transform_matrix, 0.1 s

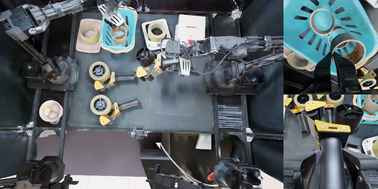R -11 -114 261, 0 59 -81, 100 0 0, 42. L 225 156 153, 0 -4 -100, -70 -71 3, 4. Camera -280 -4 959, 18 0 -98, 3 -100 0
right matrix: 0.005 1.000 -0.002 -0.011 0.810 -0.003 0.586 -0.114 0.586 -0.004 -0.810 0.261; gripper: 0.042
left matrix: 0.715 -0.700 -0.001 0.225 -0.699 -0.714 -0.045 0.156 0.031 0.033 -0.999 0.153; gripper: 0.004

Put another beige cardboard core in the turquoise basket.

right matrix: 0.005 1.000 -0.002 -0.011 0.811 -0.003 0.585 -0.114 0.585 -0.004 -0.811 0.262; gripper: 0.032
left matrix: 0.709 -0.705 -0.020 0.221 -0.706 -0.708 -0.020 0.159 0.000 0.028 -1.000 0.112; gripper: 0.000
